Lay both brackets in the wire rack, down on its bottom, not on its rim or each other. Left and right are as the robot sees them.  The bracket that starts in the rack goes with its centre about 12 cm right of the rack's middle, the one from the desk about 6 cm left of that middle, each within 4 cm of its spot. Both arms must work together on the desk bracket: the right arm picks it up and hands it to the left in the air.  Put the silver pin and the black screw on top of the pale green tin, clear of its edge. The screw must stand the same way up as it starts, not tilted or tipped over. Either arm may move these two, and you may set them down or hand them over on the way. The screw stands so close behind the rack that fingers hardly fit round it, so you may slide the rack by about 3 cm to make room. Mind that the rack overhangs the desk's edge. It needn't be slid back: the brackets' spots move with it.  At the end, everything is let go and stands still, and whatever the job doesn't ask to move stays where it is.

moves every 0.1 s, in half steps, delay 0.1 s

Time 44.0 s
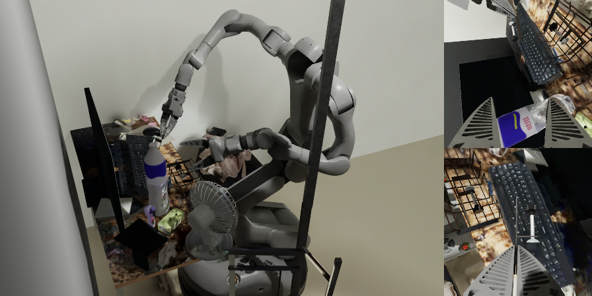C535 R427785685461586467408461507002e517679767 L462757611407535514530591473103e618761595

R490498488503498510498e491490495 L460498528496510501500
R491498488505498510498 L459496525496512501500
R489494483505498515498 L450500539496514501500
R488494481505496517498 L439498546496516501500
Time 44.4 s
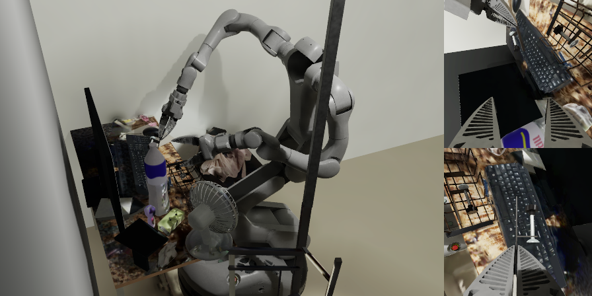C535 R424785682454583468412453505002e515678766 L453758618409536521528590468102e607762592

R493500489503498510498 L458496527497510501500
R495500490505498510498 L458492527497512501495
R494498487505498515498 L449498541496514501495
R495498485507496515498 L438496548494516500500
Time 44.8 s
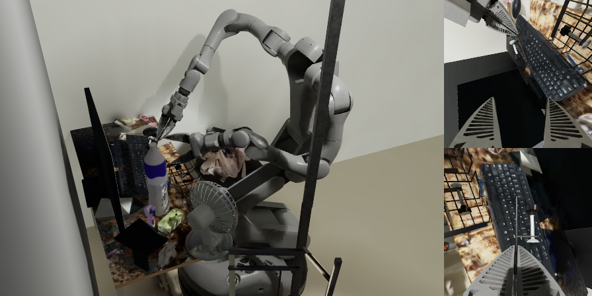C535 R423784680447579470416445502002e514678765 L444759625411537528526590464098e596760589

R497500490505498510498 L457494529496510501500
R497500490507498511498 L458492527497510501500
R497498490508498514498 L449498541498514499500
R500500487508496514498 L440496548496516499500
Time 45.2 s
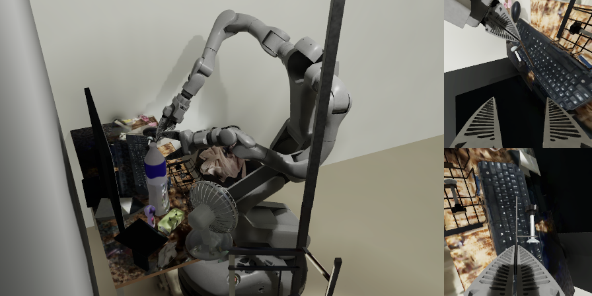C535 R421783678441575472422438499002e512678764 L435760631414538534523588459097e584757586

R501502492505498508498 L459492530498510499500
R501502492507498511498 L460494532502502494485
R500500489508498514498 L454504545505500487485
R507504488510498514498 L447506551505498485493
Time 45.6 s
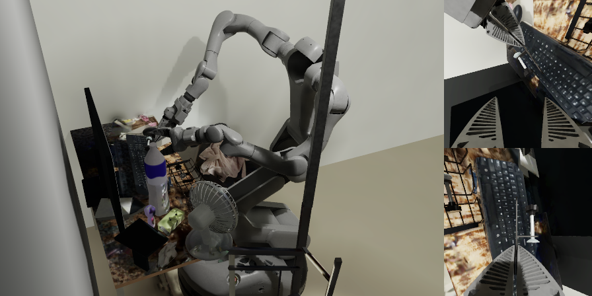C535 R421782676435571474428431495002e510678762 L426760639418542538525587458085e572753587

R505502487511496517498 L459506542511490481490
R507504486514496520498 L471512538515482476490
R506504483513496522498 L484512532516478474484
R511510483514496520498 L494512528516476474491
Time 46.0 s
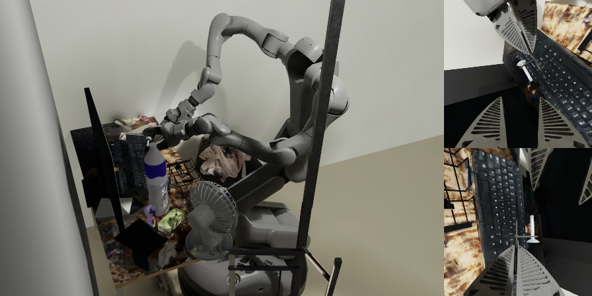C535 R420780673425563477438422488002e505680757 L419763647422551535541585467068e562749595

R510512484514496520498 L503510522517474476487e477486528
R511510483516494521498 L508512520517474476492e479484518
R512512491511496510498 L508516501515472476487
R512512496 L511512506515472476491
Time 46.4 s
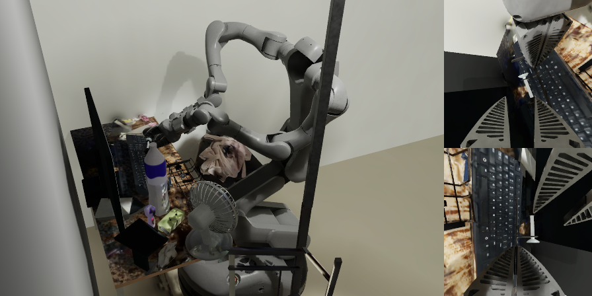C535 R420780670417553480451415480002e499685750 L420766651426561528560579485050e557747602

R504504499 L512510513515476478487
L510508512513480481492e476480502
L510506508511484487500e476480485
L502506490505488491500
